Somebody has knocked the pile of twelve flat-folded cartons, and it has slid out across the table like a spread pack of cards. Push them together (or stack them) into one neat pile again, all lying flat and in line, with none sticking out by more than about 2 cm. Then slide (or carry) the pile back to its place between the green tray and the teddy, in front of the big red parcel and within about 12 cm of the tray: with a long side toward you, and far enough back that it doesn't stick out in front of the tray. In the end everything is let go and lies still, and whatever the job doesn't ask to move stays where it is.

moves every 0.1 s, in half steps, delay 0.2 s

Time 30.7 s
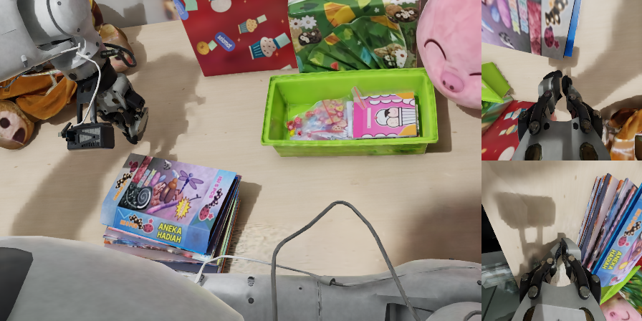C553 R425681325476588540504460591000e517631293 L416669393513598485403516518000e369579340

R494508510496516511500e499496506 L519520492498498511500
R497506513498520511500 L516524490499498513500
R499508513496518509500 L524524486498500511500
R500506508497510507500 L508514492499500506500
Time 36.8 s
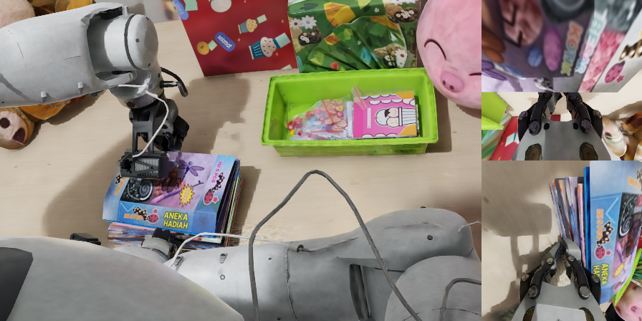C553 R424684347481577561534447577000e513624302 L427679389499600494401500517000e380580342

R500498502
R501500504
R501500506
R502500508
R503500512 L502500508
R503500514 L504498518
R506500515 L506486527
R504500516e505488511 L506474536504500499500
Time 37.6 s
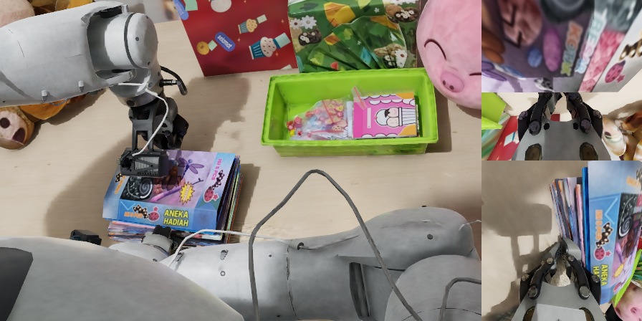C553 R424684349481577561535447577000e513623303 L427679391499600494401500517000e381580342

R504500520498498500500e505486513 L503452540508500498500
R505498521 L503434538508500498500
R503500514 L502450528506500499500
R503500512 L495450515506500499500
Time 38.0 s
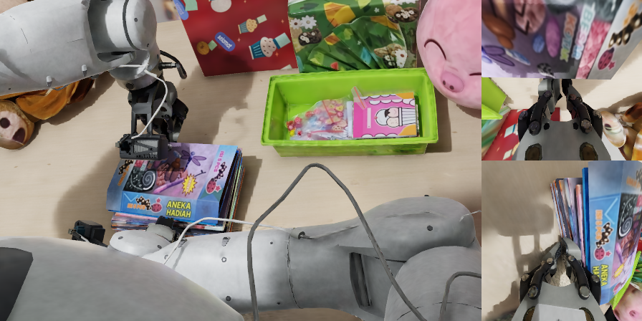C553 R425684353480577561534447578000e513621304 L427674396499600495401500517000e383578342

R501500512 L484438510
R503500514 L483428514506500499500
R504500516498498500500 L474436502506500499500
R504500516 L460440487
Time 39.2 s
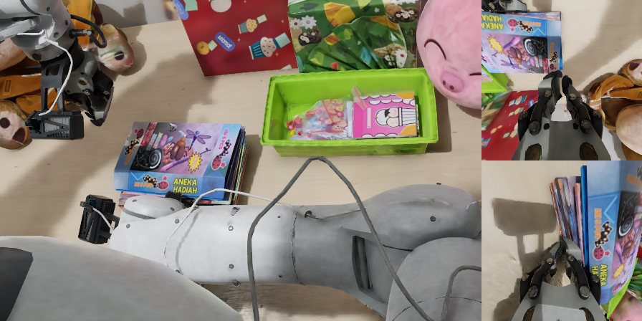C553 R427684363479578559533448579000e514619306 L406648389500600499401500517000e355560335

R505500521 L441494466
R503500514 L463496480
R501500514498500500500 L472498484
R500500518496498501500 L467498481
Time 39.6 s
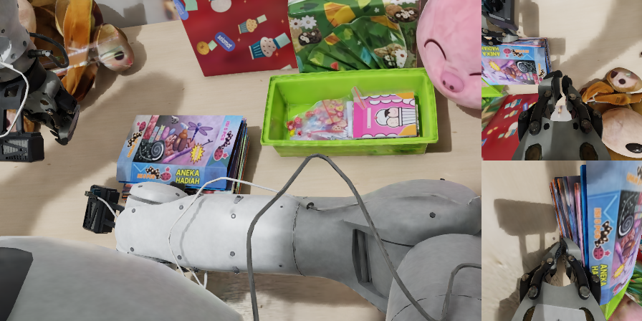C553 R428684367479578559533449580000e514618307 L395647382500600499401500516000e345557328

R503500524 L468500485
R505500523 L480500492
R503500522498498500500 L491498498
R503500522 L498496502e502484498
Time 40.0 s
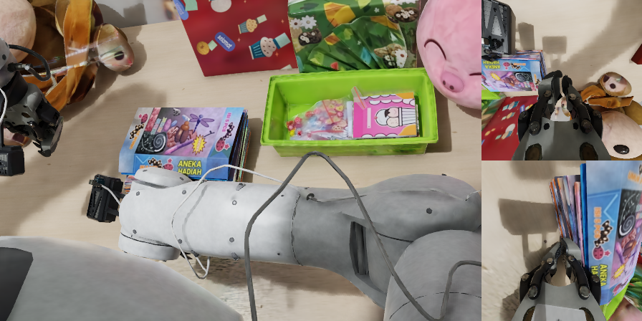C553 R429684371478579557532450581000e514617308 L389647378500600499401500516000e340556323

R503500524 L501496506e504482501
R503500522498498500500 L499496506
R503500522 L499496504
R505500523 L501496504
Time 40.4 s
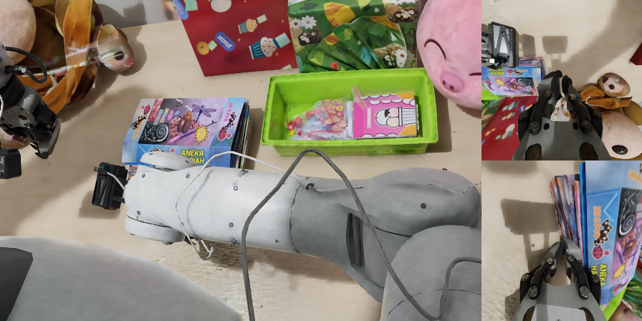C553 R430684376478579556532451581000e513616309 L388647377500600499401500516000e340555323

R503500524
R503500522
R503500522
R503500522
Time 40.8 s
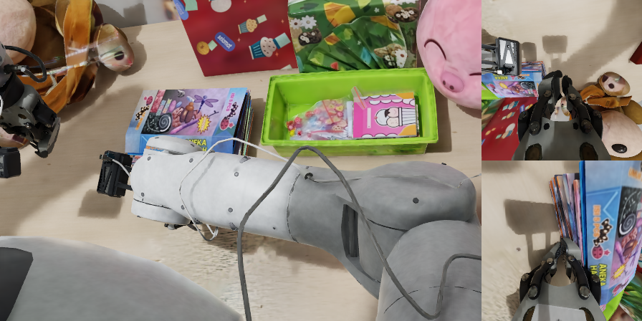C553 R431684381477580556531451582000e512615310 L388647378500600499401500517000e340555323

R503500524
R503500522
R503500522
R503500522
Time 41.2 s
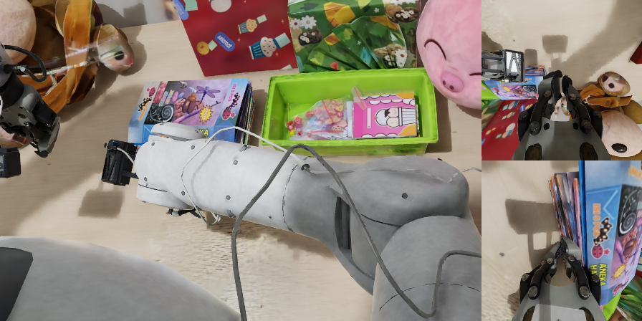C553 R432684386477580556531451582000e511614311 L388647378500600499401500517000e340555323

R503500522
R503500524
R501500522 Le504490501
R503500522 Le504490501
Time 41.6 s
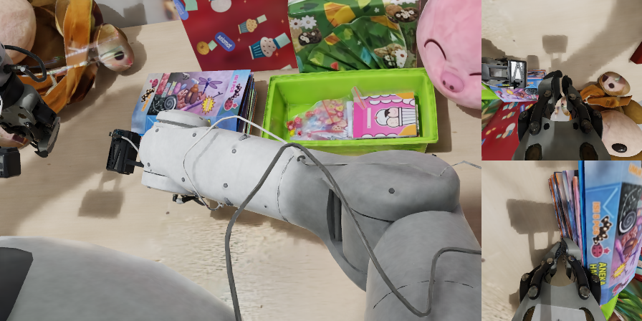C553 R433684391477580556531451582000e509612312 L388647378500600499401500517000e340554323

R502500516
R501500512
R495498497
R494496485
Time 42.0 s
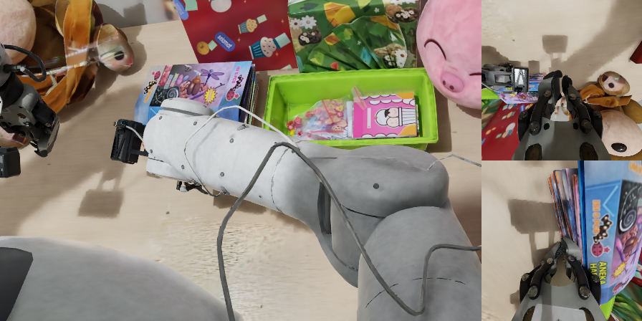C553 R435684396478580556531451582000e507611312 L388647378500600500401500517000e340554323

R491486471
R492480463
R489486472
R491486479
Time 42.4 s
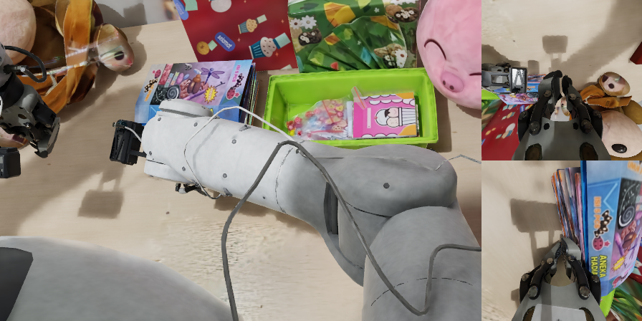C553 R435683393478580556532451581000e509611312 L388647378500600499401500517000e340553323

R495482479
R496480480
R494484485
R495488487
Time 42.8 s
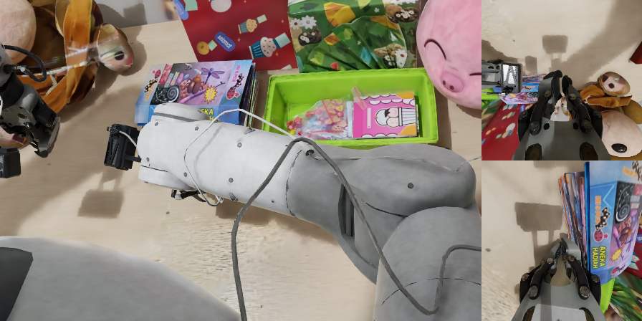C553 R435680389478580556531451582000e512611312 L388647378500600499401500517000e340553323

R495488487
R495488487
R495488487
R493488489
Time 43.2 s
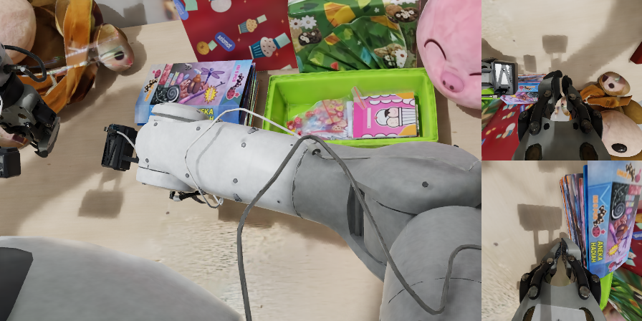C553 R435677387478580556531451582000e515611312 L388647378500600499401500517000e340553323

R494492493
R495496495
R495500495
R495498495
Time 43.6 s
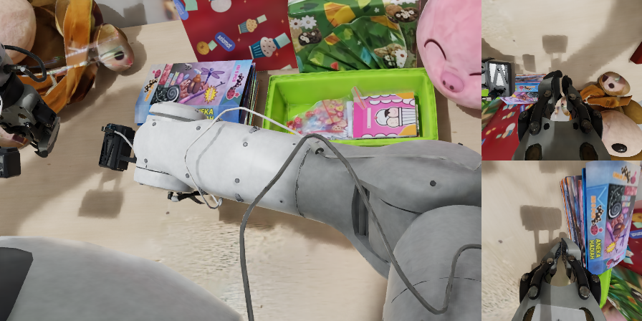C553 R435676386478580556531451582000e516611312 L388647378500600499401500517000e340553323

R495498495
R495500495
hold
hold
R499488480500500500540 L500492498502500500540
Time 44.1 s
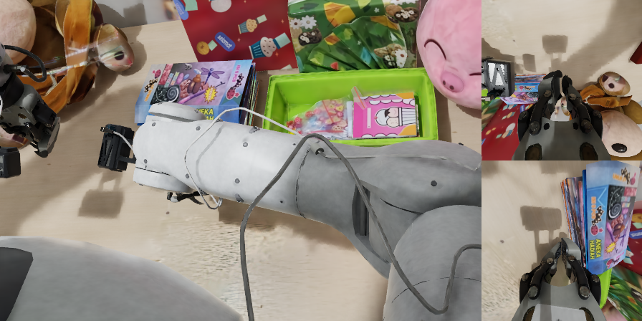C553 R435676386477580556531452582000e516611312 L388647378500600499401500517000e340553323

R502476463500500500540 L499484496502500500540
R501472452500498500540 L497480497500500500540
R505472450500500500540 L497480497500500500540
R507474451500500502540 L497482497500498502540
R506480455500498502540 L497484495500498502540
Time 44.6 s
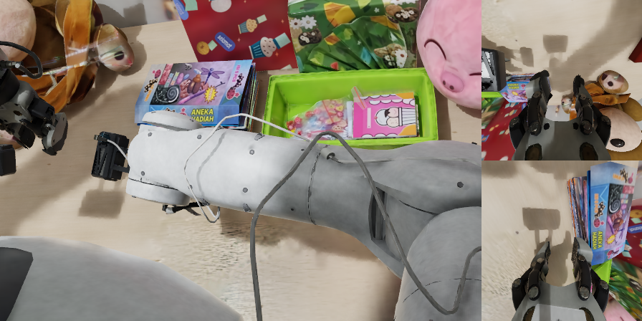C553 R435671378478580556532452582050e520611311 L388644377501600500402501517051e339552322

R507488466500498500540 L499486496500500500540
R506492472500498500533 L497488497500500500533
R507494476500500500518 L497490497500500500518
R506496480500500498506 L497492497500498500506
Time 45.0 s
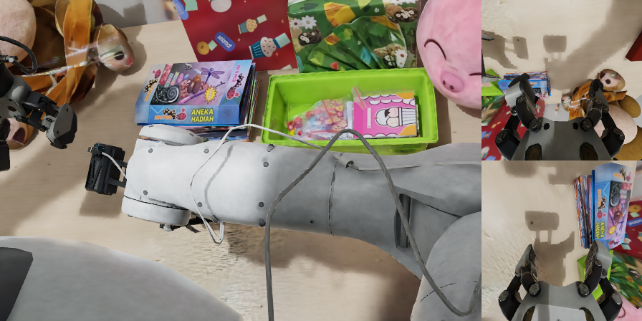C553 R437667370477580556532452582108e525611310 L388641377500600500401500517109e339551321

R502498483 L497494497
R503498487 L497494497
R504498491 L498496498
R504498491 L498494498
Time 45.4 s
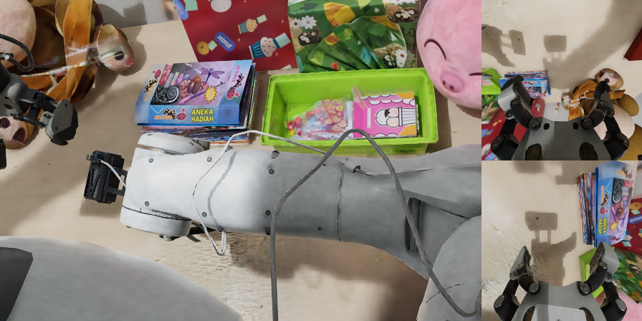C553 R438666366477580555531452582119e526611309 L388639376500600501401500517120e338551320

R504498491 L497490497
R504498489e510486506 L497486497e501486496
R503500493e506484509 L497492497e503486497
hold
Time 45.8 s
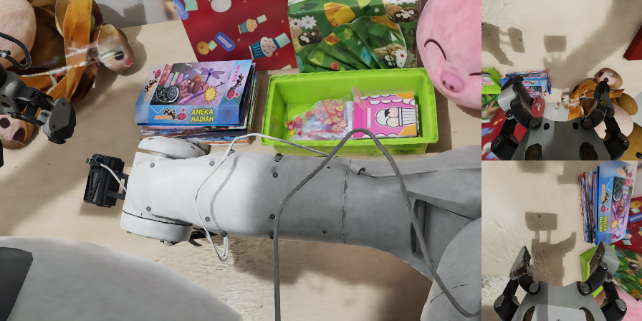C553 R438666364477580555531452582119e527611309 L388638376500600500401500517120e338550320

hold
hold
hold
hold
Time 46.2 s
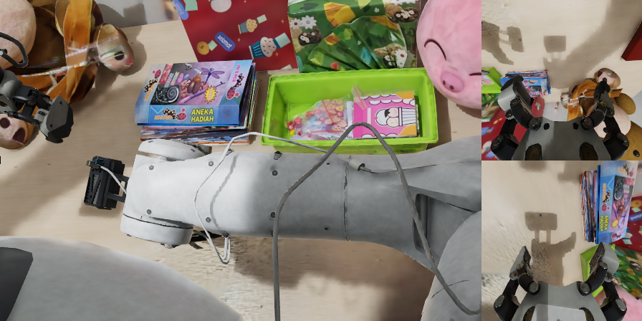C553 R438666364478580555531452582119e528609310 L387637375500600500401500516120e338548319

hold
hold
hold
hold
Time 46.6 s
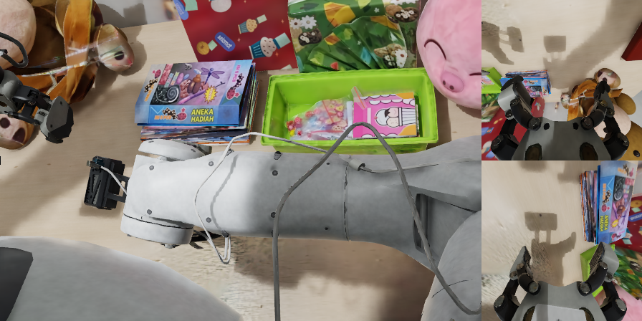C553 R438666364478580556531452582119e528609310 L387637375500600500401500516120e338548319

hold
hold
hold
hold
